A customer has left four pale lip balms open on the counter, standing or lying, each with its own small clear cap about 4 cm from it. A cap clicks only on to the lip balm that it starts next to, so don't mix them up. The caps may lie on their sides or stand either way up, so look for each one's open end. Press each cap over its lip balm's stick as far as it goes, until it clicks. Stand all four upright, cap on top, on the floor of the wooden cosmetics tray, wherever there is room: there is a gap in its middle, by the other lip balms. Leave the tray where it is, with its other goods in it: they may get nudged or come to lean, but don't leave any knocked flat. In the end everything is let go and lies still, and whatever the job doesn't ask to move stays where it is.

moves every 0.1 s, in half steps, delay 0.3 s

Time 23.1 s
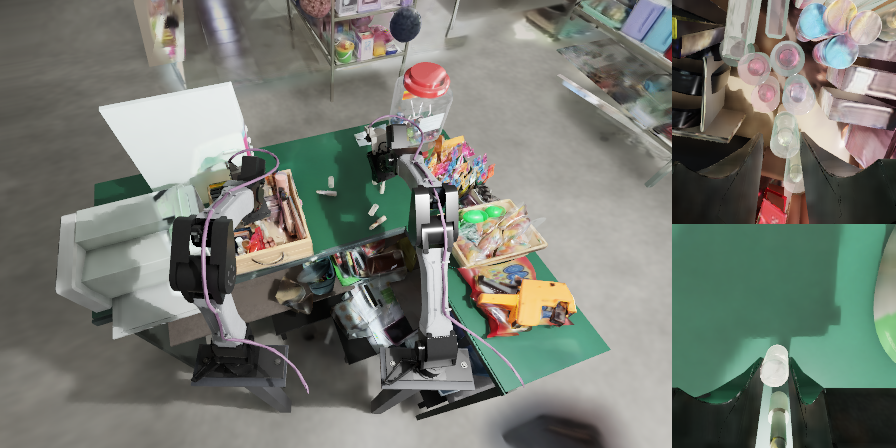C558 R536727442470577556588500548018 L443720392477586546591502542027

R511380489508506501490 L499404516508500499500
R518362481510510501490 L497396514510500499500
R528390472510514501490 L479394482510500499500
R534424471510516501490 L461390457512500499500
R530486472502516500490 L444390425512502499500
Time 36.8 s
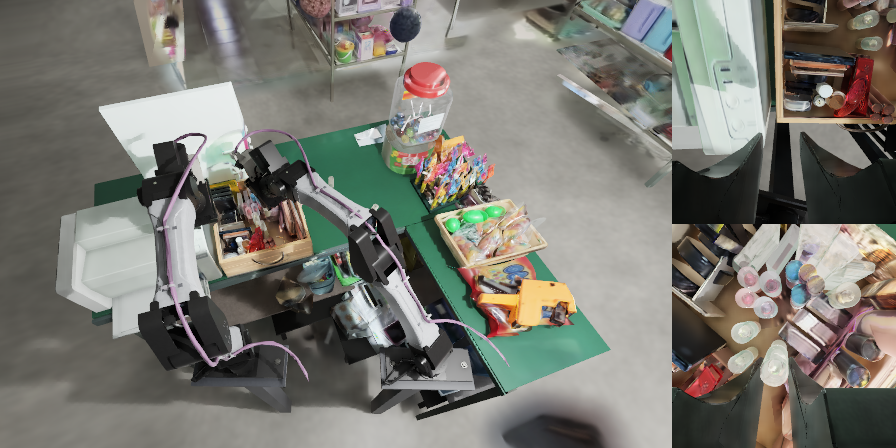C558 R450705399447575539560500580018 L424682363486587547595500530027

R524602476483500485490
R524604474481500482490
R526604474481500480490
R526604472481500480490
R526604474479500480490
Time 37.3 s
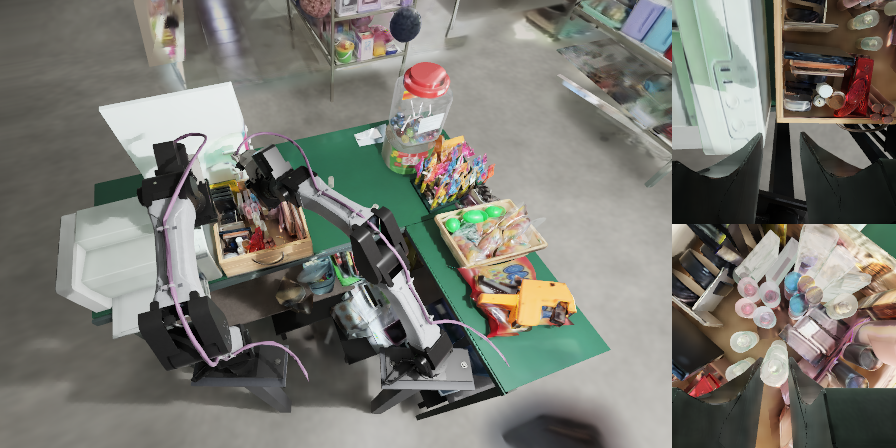C558 R449705399443571543559499581018 L424682363486587547595500530027

R526604474479500480490
R526604474479500480490
R526604474479500480490
R526602474479500480490
R526604474479500480490
R526604474479500480490
R526602474479500480490
R526602474479500480490
R526604474479500480490
R526604474479500480490
R500500500500500500490
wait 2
R502504498
R502502498
R502500496
R504498494
R507496492
R511496489496500498490
R513494487
R515490483
R520490479494500496490
R522490476494500496490
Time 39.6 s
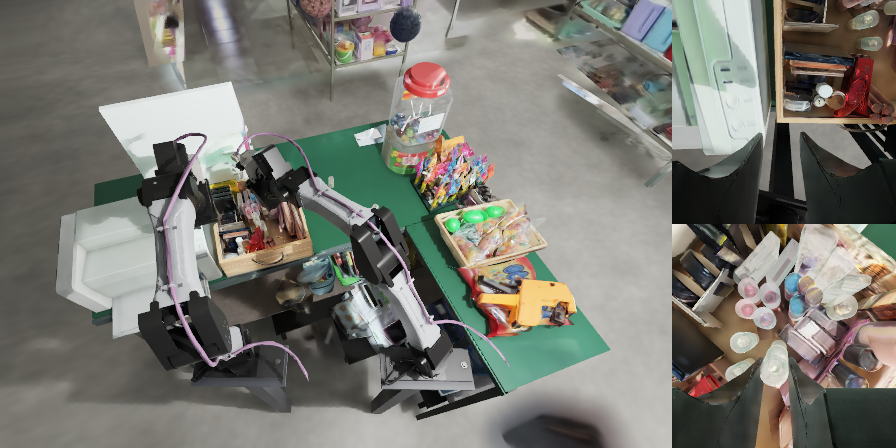C558 R449705399443570543559498581018 L424682363486587547595500530027

R522486478496500496490
R518480479
R515476483498500500490
R513476487
R513478489
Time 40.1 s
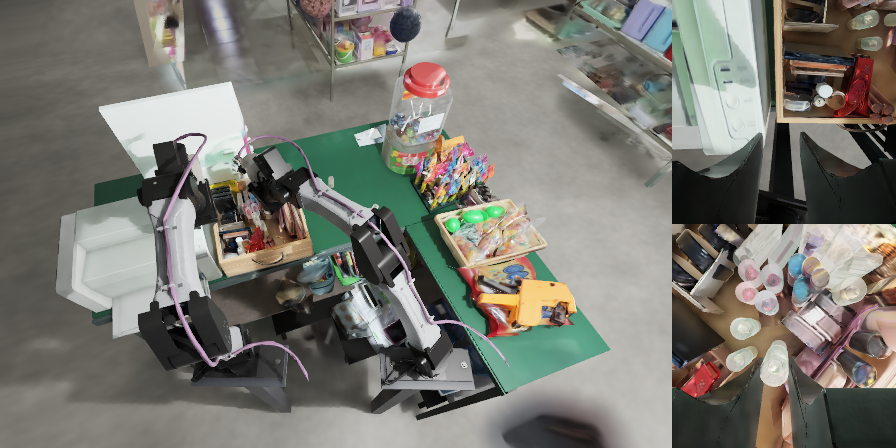C558 R451707397445574540559499581018 L424682363486587547595500530027

R511476491
R511476491
R511476491
R511476491
R506478494
R504488496
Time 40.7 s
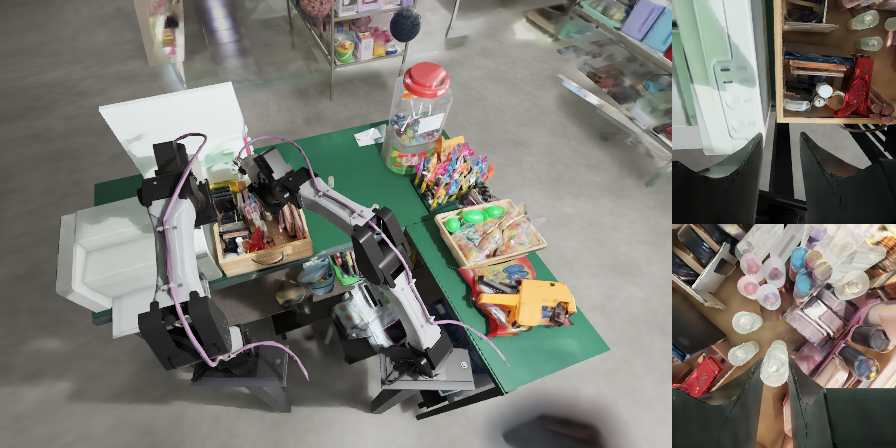C558 R452707396446574539558500581018 L424682363486587547595500530027

R504500498
R504508498
R502508500
R502504502
R502504502
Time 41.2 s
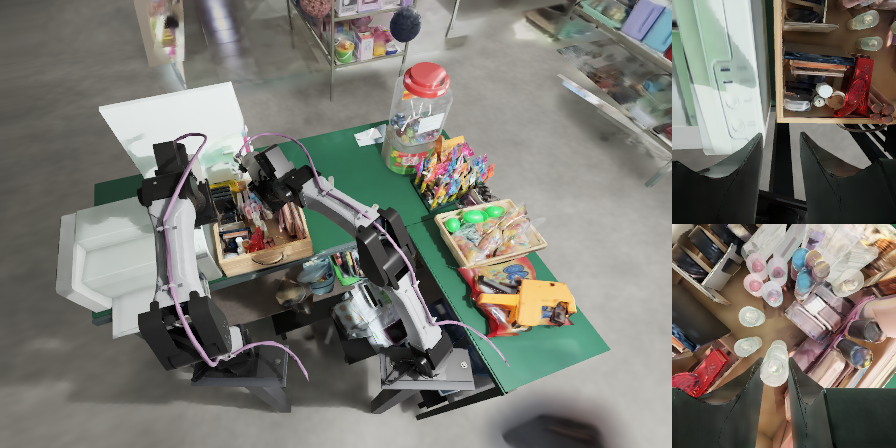C558 R453703395445573540558500581018 L424682363486587547595500530027

R502504502
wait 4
R500512500
R500520500498500498490
R498534502496500496490
R496544504494500494490
R494560506492500493490
R493576508493500491490
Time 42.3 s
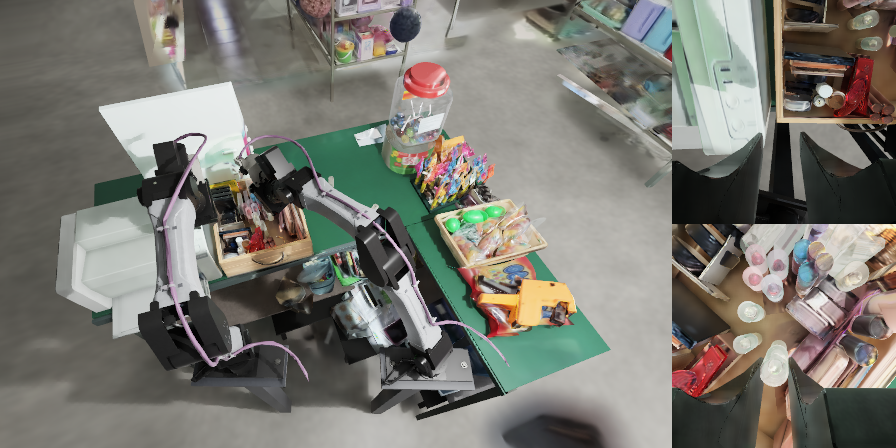C558 R453705394446574539558500581018 L424682363486587547595500530027

R491578509493500491490
R491572509494500494490
R489556511
R491544511
R493538509
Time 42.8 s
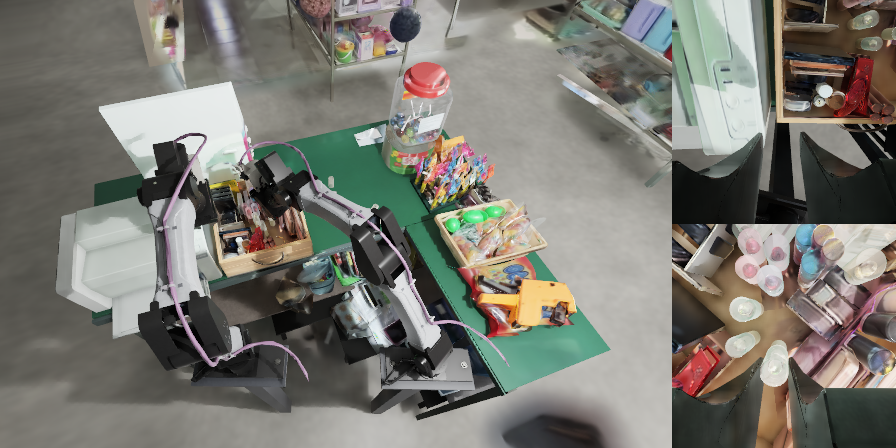C558 R454712394448578536558501581018 L424682363486587547595500530027

R493536508
R494536506
R496534506
R495534508
R498528506
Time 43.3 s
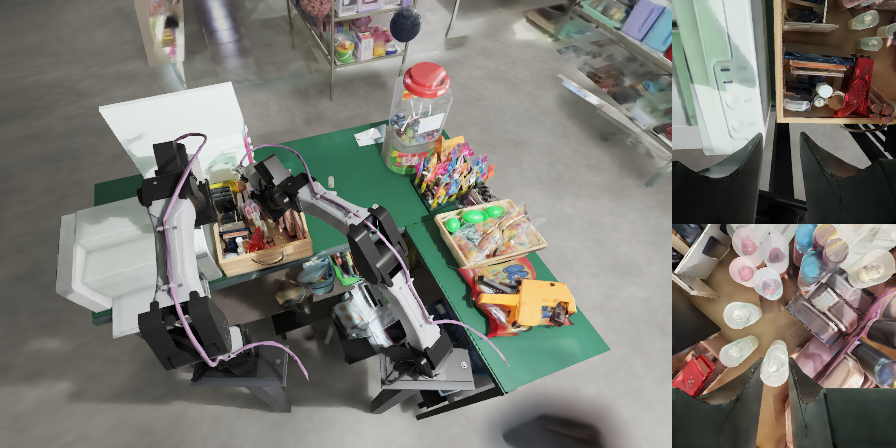C558 R453715395448578536558501581018 L424682363486587547595500530027

R496512504
R496504504
R498506504
R500506504
R500506500
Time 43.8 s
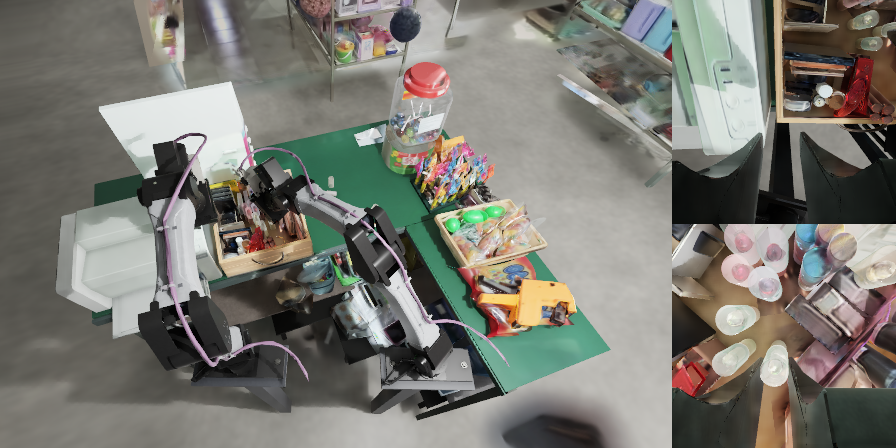C558 R453718395449578535558501581018 L424682363486587547595500530027

R500506500
R502504500
R502504500
R502504500
R502504498
R502504498
R502504498500500498514
R502504500500500498509
R502504500500500498507
R502492500
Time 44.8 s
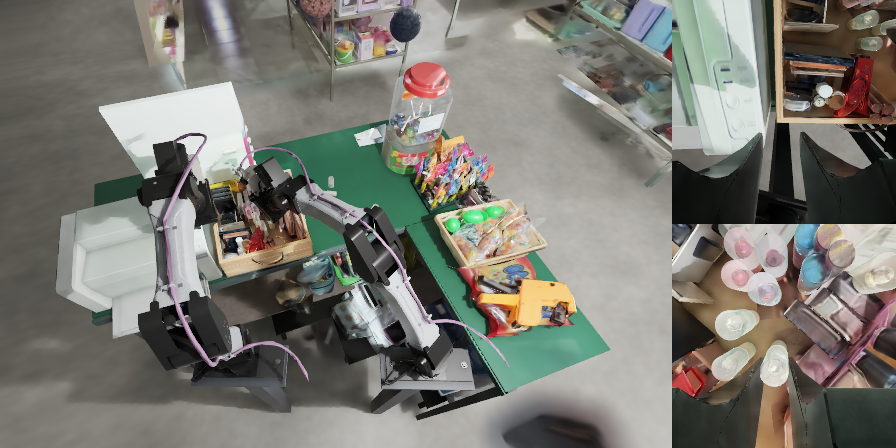C558 R452718396449578536558501581018 L424682363486587547595500530027

R500480502
R500480502
R500480500
R500480500
R500472502
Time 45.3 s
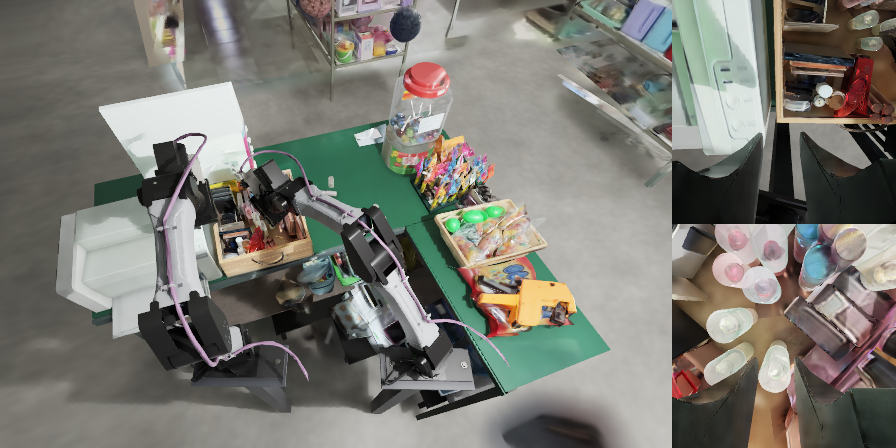C558 R452722396450580534558501581027 L424682363486587547595500530027

R500464502504500504500
R496440504507500509500
R491418507513500513500
R491390507511500513500
R491374509509500511500
R519382514508496507500
R547396518508490503500
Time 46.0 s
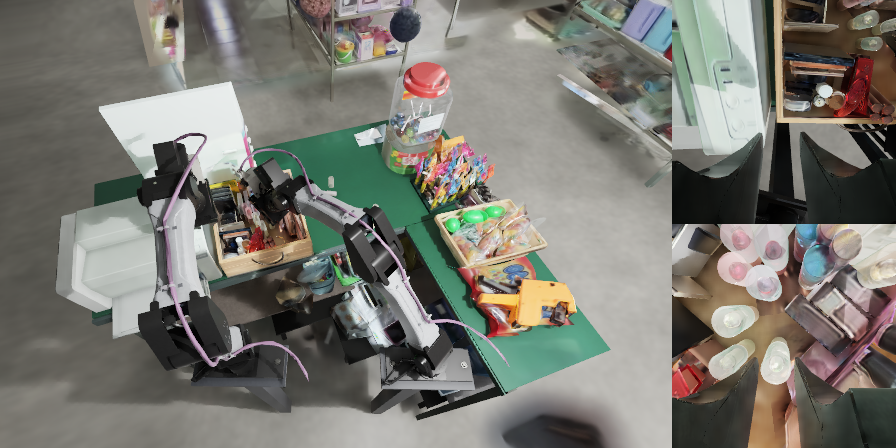C558 R453718395450579535558501581027 L424682363486587547595500530027

R599418518504482496517
R632422526502476498517
R652432526502466502510 L515492515500500500516
R657454518500458504500 L532486531502500500516
R649490514499452510500 L567474561502500500510
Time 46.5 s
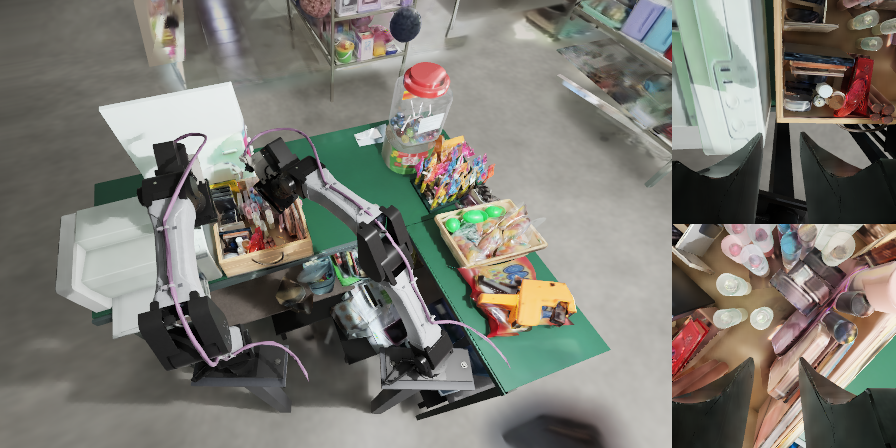C558 R463704396451581532555500583038 L424682363486587547595500530027

R642518511501450516500 L594464586
R638534501504454522500 L615464597504492500500
R635538493508460527500 L623470594506488500500
R623530490514466529500 L630476586512502501500
R613524491518470529500 L632480585516518503500
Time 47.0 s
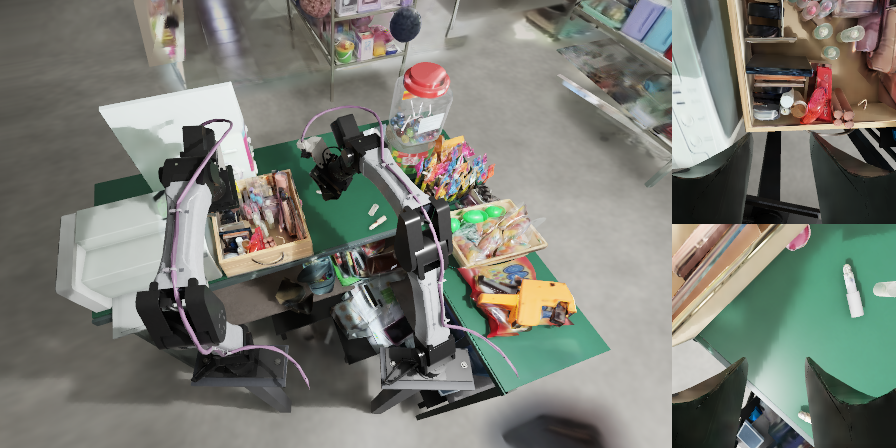C558 R499700403446581521540503591043 L437678373489587547597500524042

R589516489518476527500 L631498589520534504500
R573514490516480523500 L629516594520544504500
R543502491515482519500 L615546595514544505500
R527496492513486517500 L606566601510546505500
R507494491507488513500 L596584604508542505500
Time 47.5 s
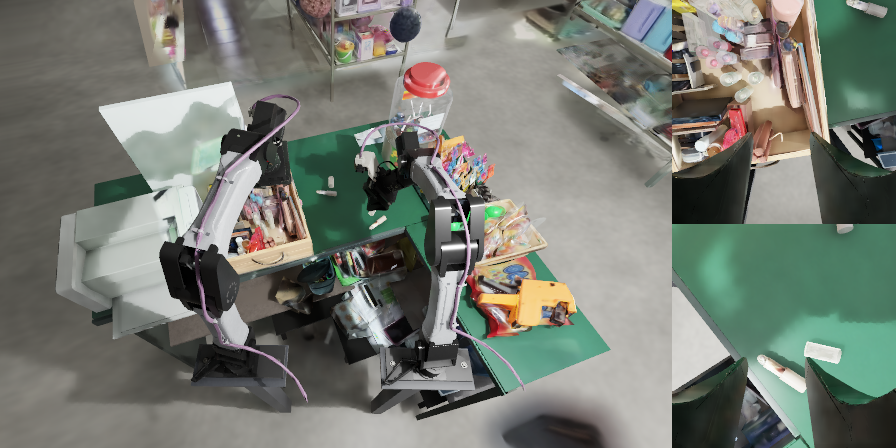C558 R528711403435574516529505596043 L466676391496583556599498510042

R497496488503492510500 L590592603506540504500
R493494491501494510500 L582600603504538502500
R493494491499498510500 L578602606504536502500
R493496491499498510500 L570602602504532502500
R493496491499498508500 L565600597504528500500
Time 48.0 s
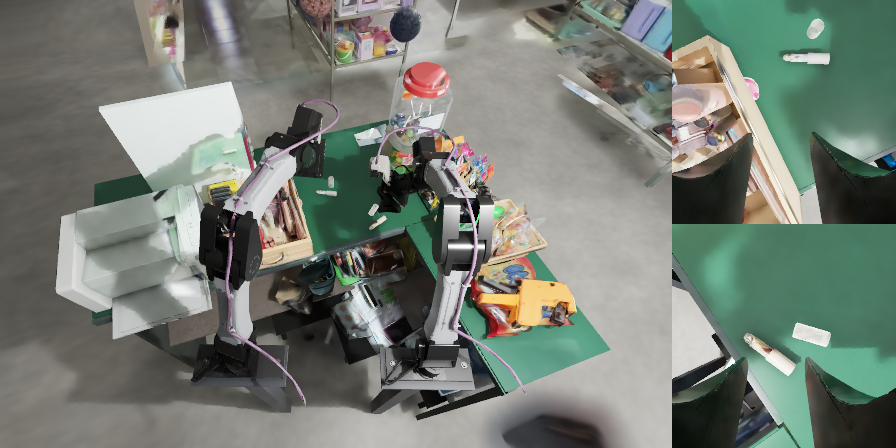C558 R533712403431570517523500597043 L485693413510578562599499486042

R494496494500500506500 L554584580504524500500
R498494496 L547570570504520500500
R500494498 L536546553504516500500
R500492502 L529530540504514498500
R500494502 L520514524504510498500
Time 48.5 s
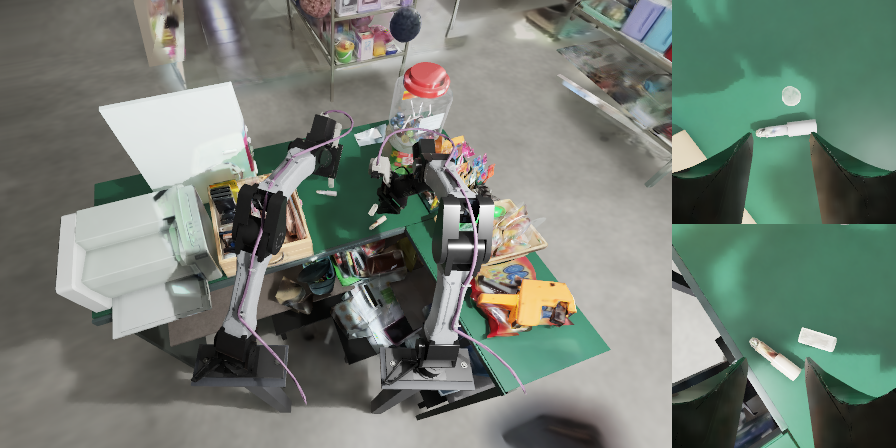C558 R532712402428568515522502598043 L496715433518577561596500471042

L515504515504508500500
L511502511504506500500
L511502511502506500500
L511506509
L509508507
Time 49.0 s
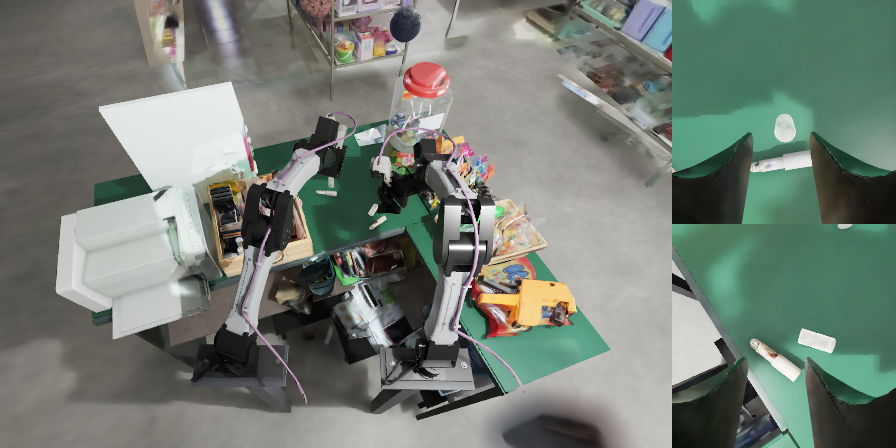C558 R532711402428567516522501598043 L499720438521576561594500467042

L508512501
L506510498
L504504500
L504498500
L502496500
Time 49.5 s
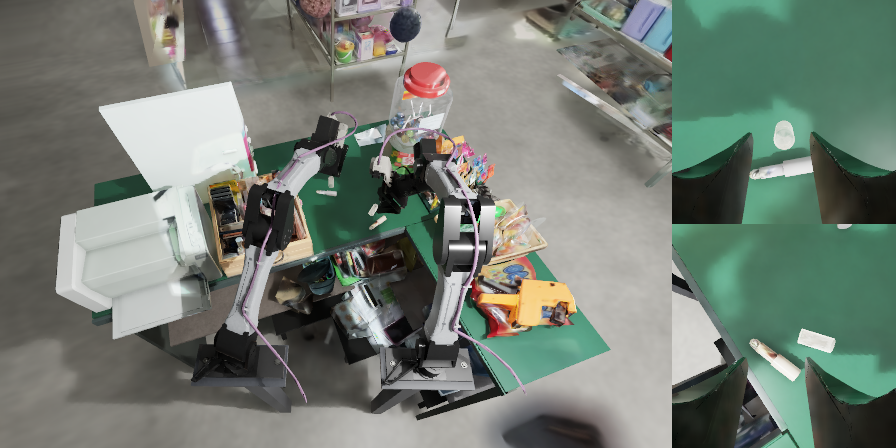C558 R532711402428567516522501598043 L499720439523576561594500466042

hold
hold
hold
L500506496
L498512494
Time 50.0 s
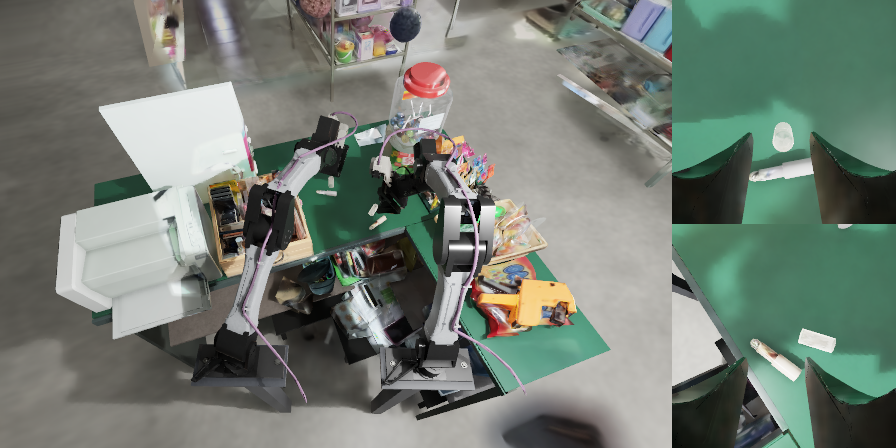C558 R532711402428567516522501597043 L500721439523576561594500465042

L497528492496500502500
L495546486490500503500
L493554485488500505500
L493564483488498505500
L495556486490498505500
L495542488492500503500
L495530490494498502500
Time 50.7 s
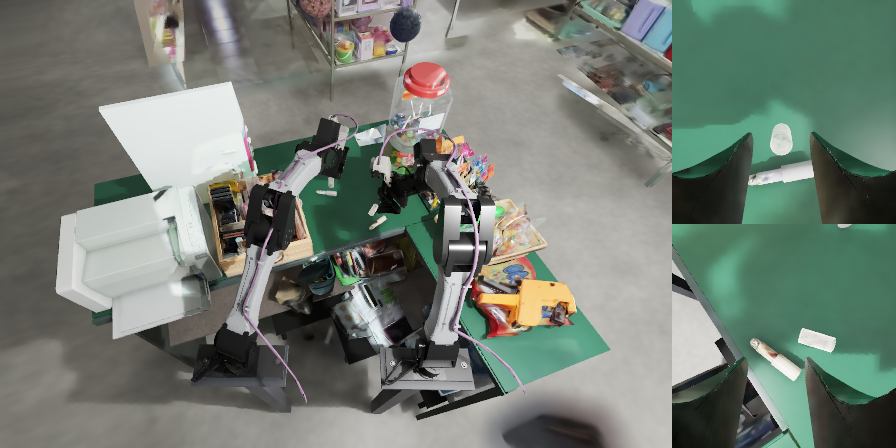C558 R533711402428567516523501597043 L500724439523577560594500465042

L493526491
L493524491
L493524491
L493524491
L493524491
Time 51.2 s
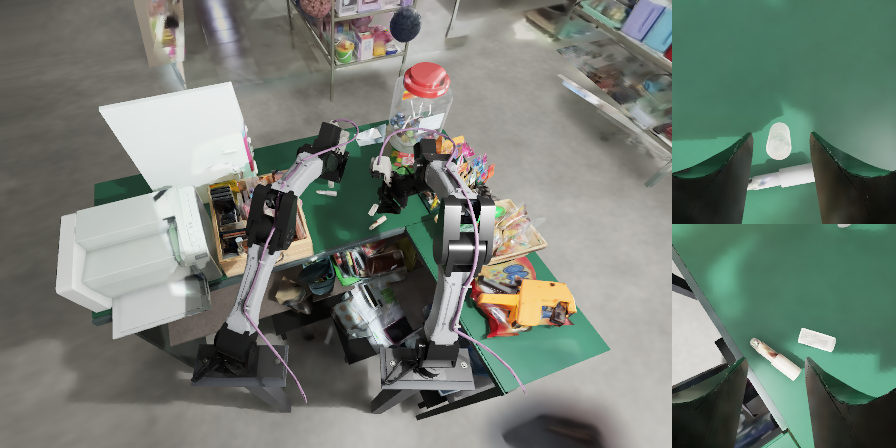C558 R533711402428568516523501597043 L500727438522578558593500464042

L493520491
L494514496
L496506500
hold
hold
hold
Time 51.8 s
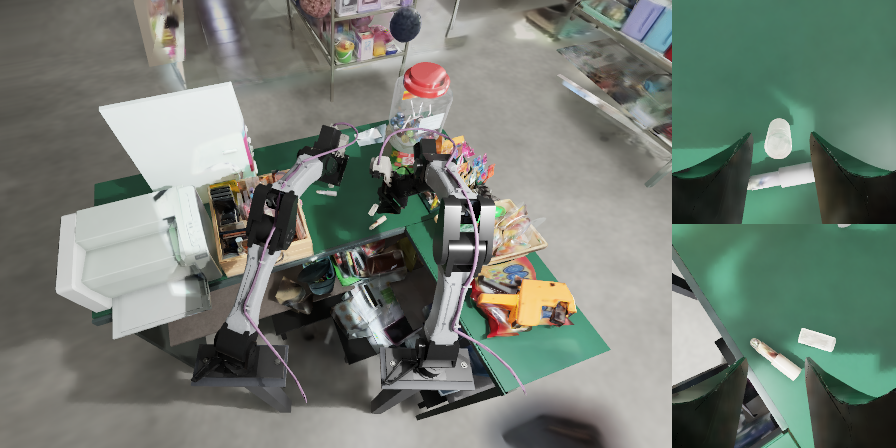C558 R533711402428568516523501597043 L500730437522580556593500464042

L498500500500500500460
L500500500500500500460
L500500500500500500476
L500500500500500500483
L500500500500500500483
L500500500500500500483
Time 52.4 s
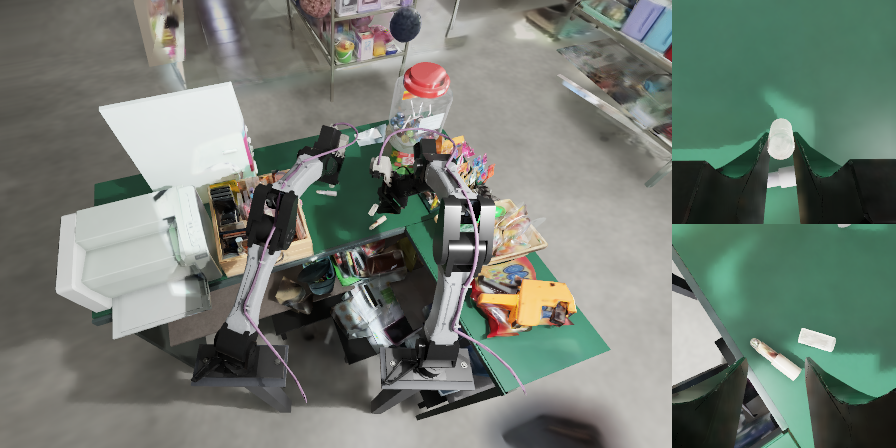C558 R533711402428568516523501597043 L500730437522580556593500465017

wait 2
L500488500
L500476500
L497452492
L495428486
L484394453
L474364422508498499490
L459334407514498495490
L451318408521498494490
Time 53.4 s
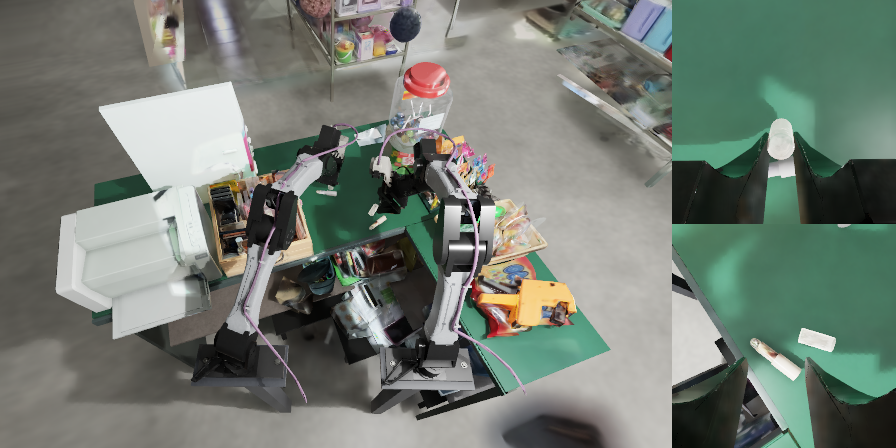C558 R533711402428568516523501597043 L499730434520583553594500465017

L440340415523496492490
L432372420521496494490
R487504509 L425412434514492495490
R474506520 L428438444512492497490
R442510546500498502500 L447452460510494497490
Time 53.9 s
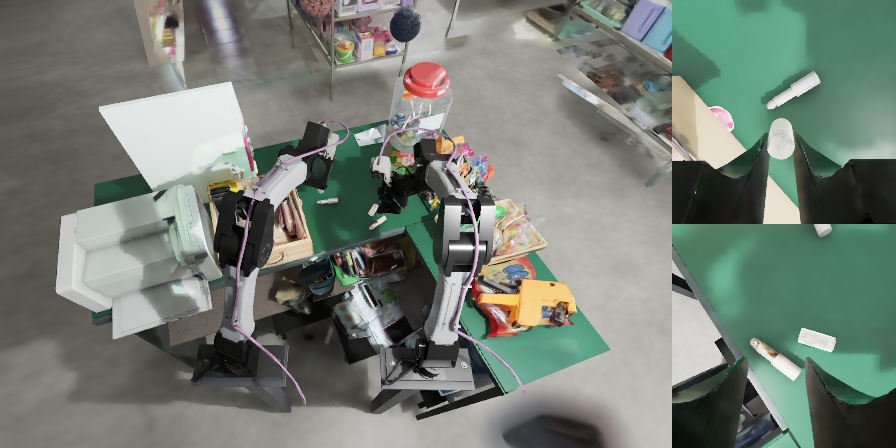C558 R533711402428568516523501597043 L490708414521580556594499465017

R408512571502496502500 L462458469510498499490
R384524591502494502500 L479458484510500499490
R381540591498494502500 L489460493510502499490
R391556584498496502500 L492460497510502499490
R402566577498498502500 L492462497510502499490
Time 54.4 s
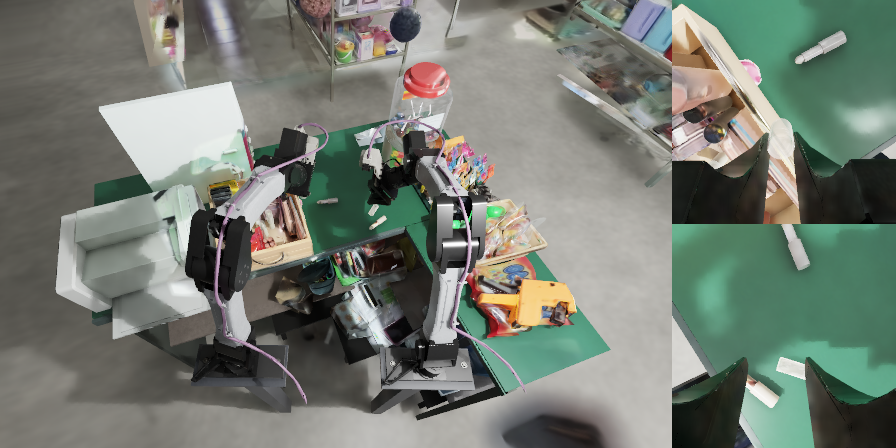C558 R523709410427566519520495598043 L479702404518579559596499471017

R421568560 L494462498510502499490
R434568549494500502500 L492462497510502499490
R453558536 L494464500508502499490
R468548526 L496478500
R481538515 L500494500
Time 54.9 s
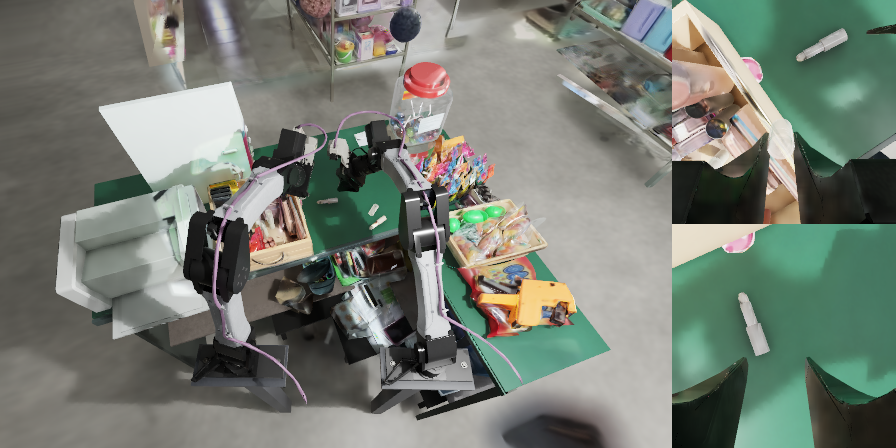C558 R502716425425564517515492598043 L478701404518578559596500471017

R487532507
R490532503
R490534501
R490534501
R490534501
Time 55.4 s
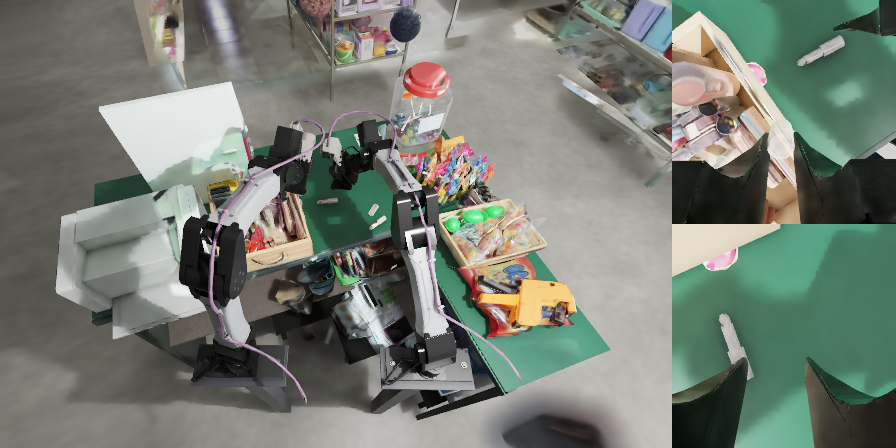C558 R498719429424563517516492598043 L478697404519576562596500471017

R492532499
R496520500
R500506502
R502496502
R500496500
